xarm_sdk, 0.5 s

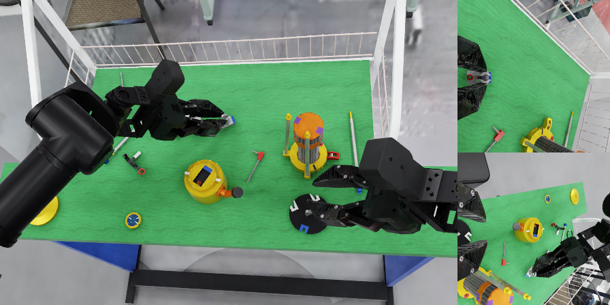R 377 -204 194, 22 73 -64, 96 -28 1, 27. L 580 -4 51, 33 -62 -71, -89 -46 -1, 16. Camera 160 -200 874, 38 19 -91, 10 -98 -16
right.set_servo_cartesian([376.7, -204.3, 193.6, 179.0, -49.9, 74.2])
right.set_gripper_position(245)
left.set_servo_cartesian([579.7, -4.4, 50.8, -179.5, -44.6, -62.7])
left.set_gripper_position(143)

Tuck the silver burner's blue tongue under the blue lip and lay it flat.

right.set_servo_cartesian([376.7, -204.2, 193.6, 179.1, -49.9, 74.2])
right.set_gripper_position(250)
left.set_servo_cartesian([580.8, -5.2, 78.5, -179.5, -44.9, -62.7])
left.set_gripper_position(0)
